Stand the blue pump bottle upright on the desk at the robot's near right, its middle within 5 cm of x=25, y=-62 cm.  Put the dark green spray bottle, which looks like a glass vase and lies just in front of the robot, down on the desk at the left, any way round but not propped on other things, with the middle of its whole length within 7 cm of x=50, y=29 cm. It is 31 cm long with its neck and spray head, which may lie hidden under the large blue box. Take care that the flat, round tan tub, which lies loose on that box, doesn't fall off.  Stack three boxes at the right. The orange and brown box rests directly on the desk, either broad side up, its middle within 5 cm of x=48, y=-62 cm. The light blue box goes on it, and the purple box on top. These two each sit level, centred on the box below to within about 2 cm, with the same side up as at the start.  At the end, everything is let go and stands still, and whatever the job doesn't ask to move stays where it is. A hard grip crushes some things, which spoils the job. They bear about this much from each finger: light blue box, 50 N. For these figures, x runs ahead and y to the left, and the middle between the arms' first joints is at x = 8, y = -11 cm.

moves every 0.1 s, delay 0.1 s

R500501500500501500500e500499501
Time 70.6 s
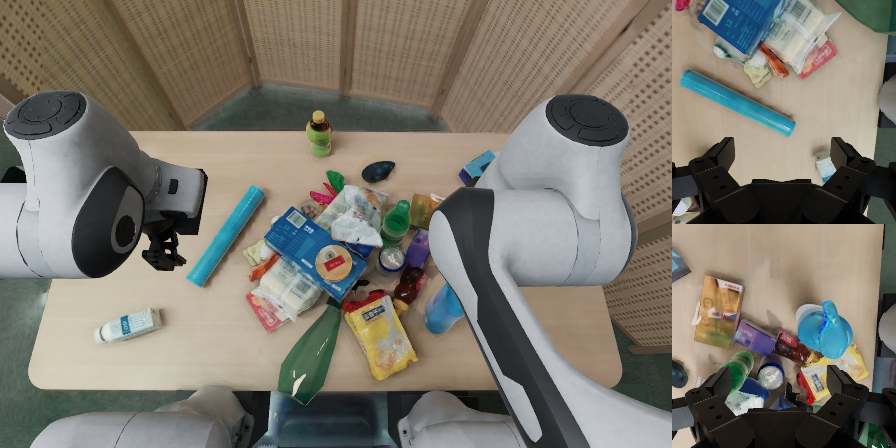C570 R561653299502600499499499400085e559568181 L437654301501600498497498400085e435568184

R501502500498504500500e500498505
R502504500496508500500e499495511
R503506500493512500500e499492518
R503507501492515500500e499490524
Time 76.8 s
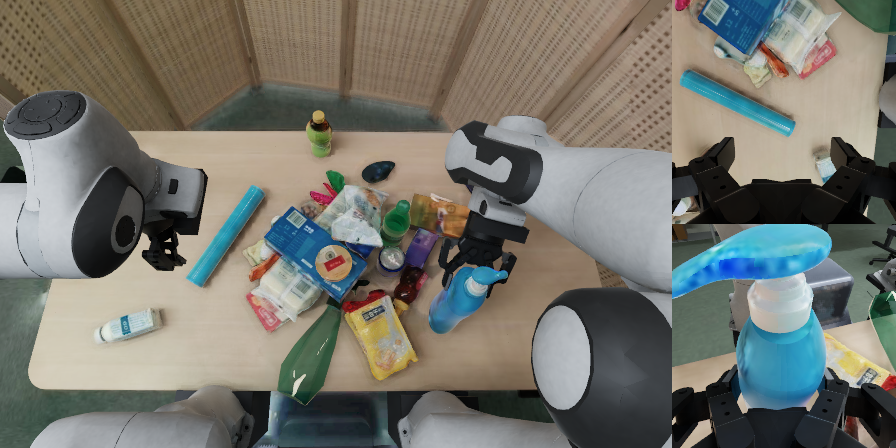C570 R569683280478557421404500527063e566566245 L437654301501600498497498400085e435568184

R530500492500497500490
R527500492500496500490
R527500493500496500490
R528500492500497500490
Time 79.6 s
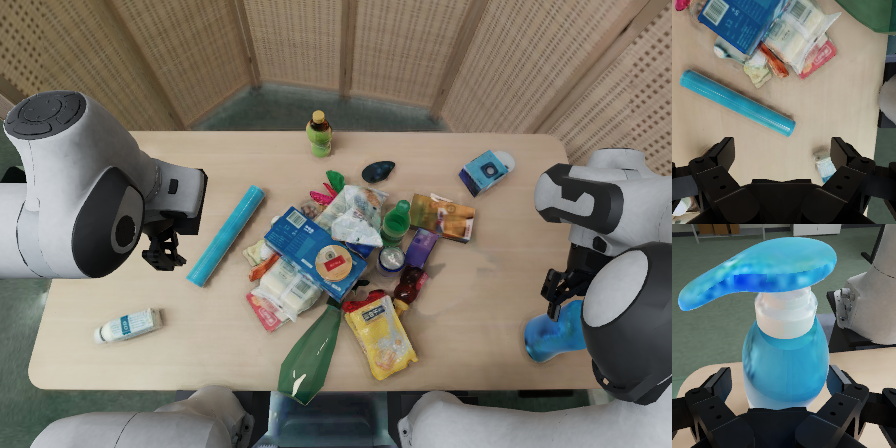C570 R623688267494557418400501508085e578569249 L437654301501600498497498400085e435568184

R501485525
R502484522
R502482521
R502475521
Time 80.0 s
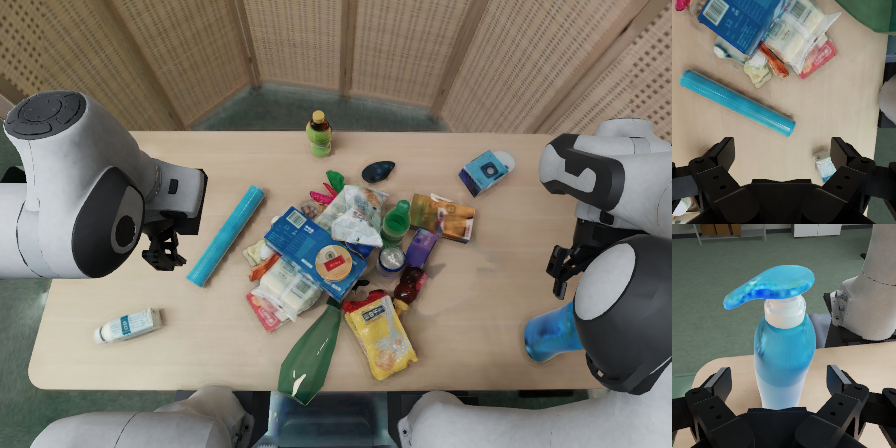C570 R624680277494557418400501508085e577570251 L437654301501600498497498400085e435568184

R501471520
R501461516501500501460
R500452512501500501460
R500469506501500500460
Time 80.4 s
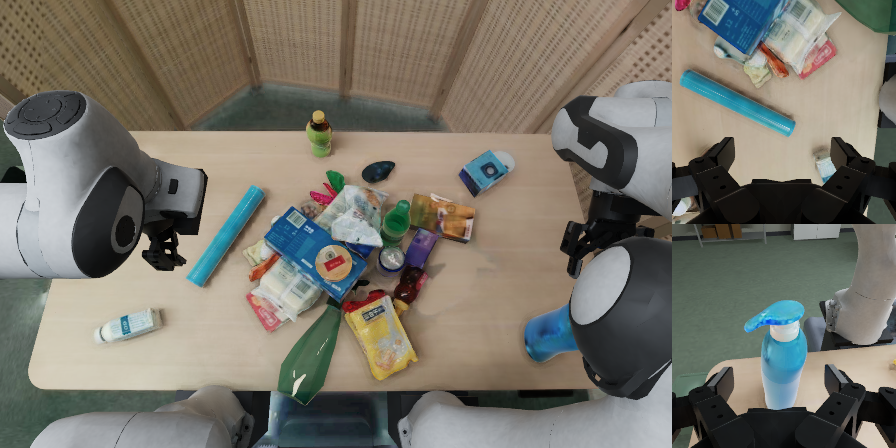C570 R624665284494557418400500508076e576569251 L437654301501600498497498400085e435568184

R501493502500499500464
R501512500499499500474
R502509501500499500483
R502501502501500500493
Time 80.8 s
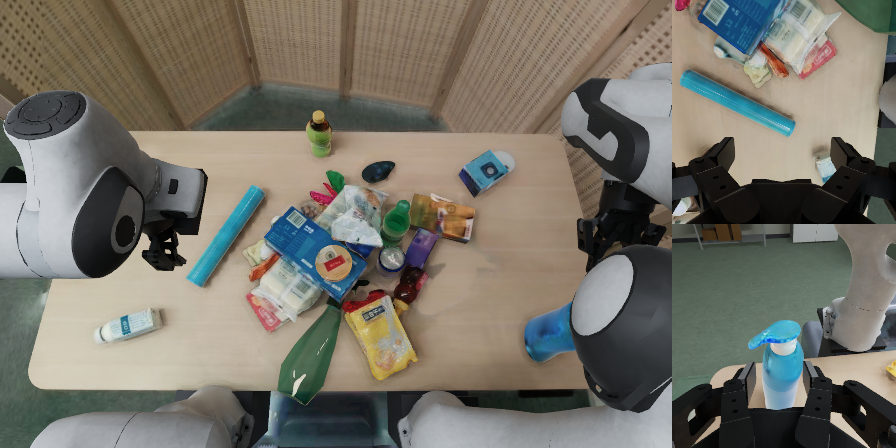C570 R624660285494557418400500508039e575568249 L437654301501600498497498400085e435568184

hold
R500503500
R500503501
hold
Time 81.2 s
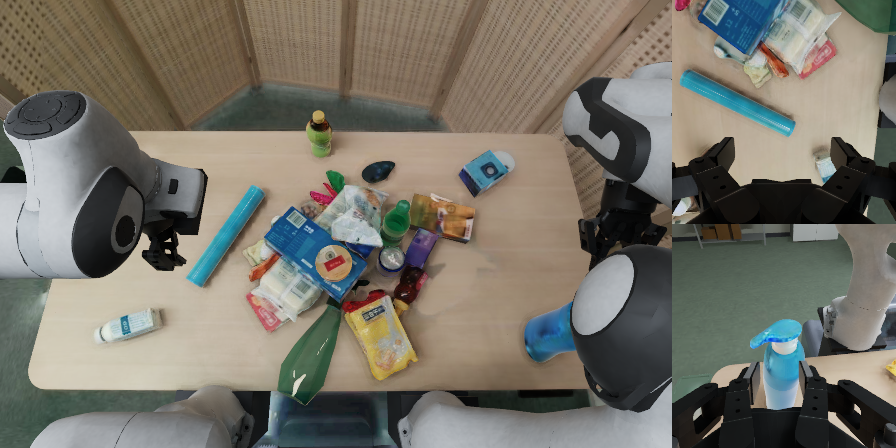C570 R625660285494557418400500508036e575568249 L437654301501600498497498400085e435568184

hold
hold
L504502500499503500500e498499502
L515507501498511500500e494496509
L532514501495521500500e488492520
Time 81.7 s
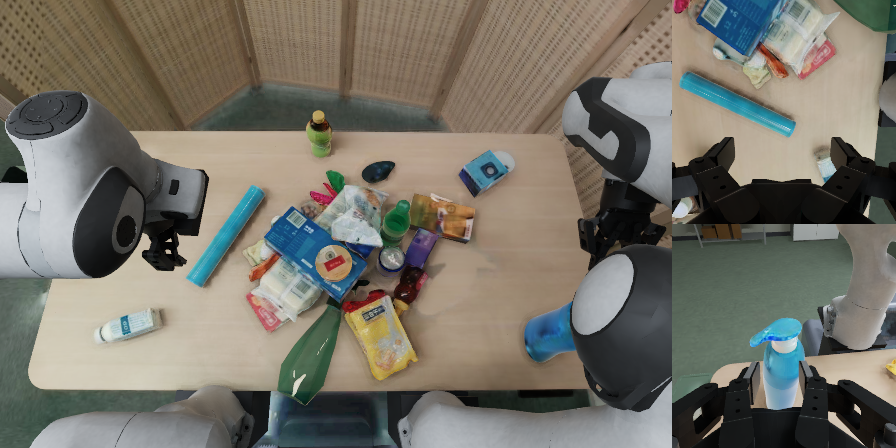C570 R625660285494557418400500508036e575568249 L439655301500600497492497400085e434567185

L547521500493530501500e485488531
L558526496491538501500e487486540
L564531489490544501500e492487545
L567534480489547501500e499489548
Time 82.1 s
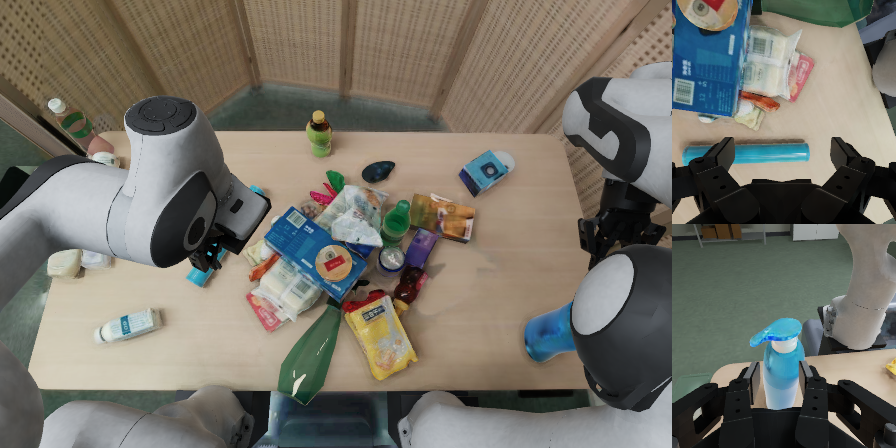C570 R625660285494557418400500508036e575568249 L459664298495599487446486417085e430563197

L568537471489549502500e507491549
L565537463488549502500e516494546
L558537458487547502500e524497542
L548535456488544503500e529500535
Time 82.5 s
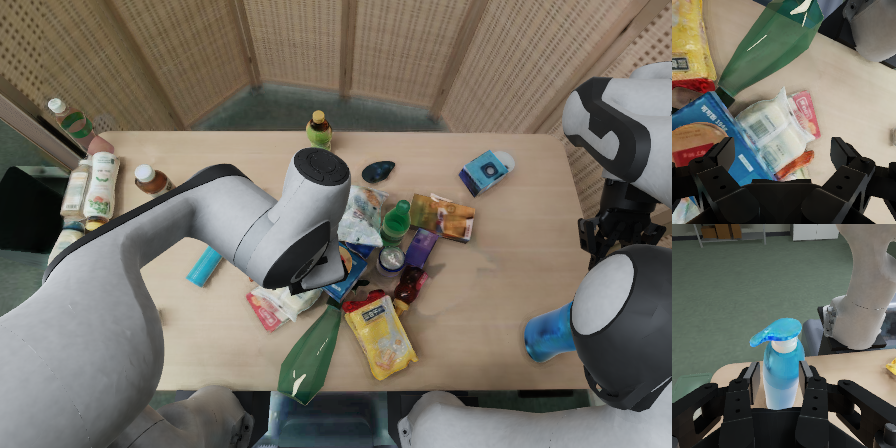C570 R625660285494557418400500508036e575568249 L487680284479595478406475479085e434560215

L539531457489539503500e530502526
L529526461491532502500e527503517
L519519472493523502500e521503511
L509511484496513501500e512502506
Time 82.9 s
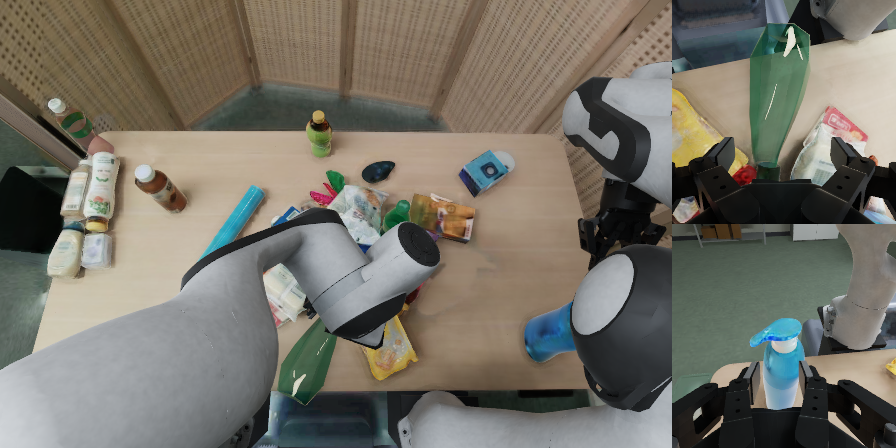C570 R625660285494557418400500508036e575568249 L502692266464591480410472534085e445561225

L503504495498505501500e505501502
L500500502
L499499503
hold
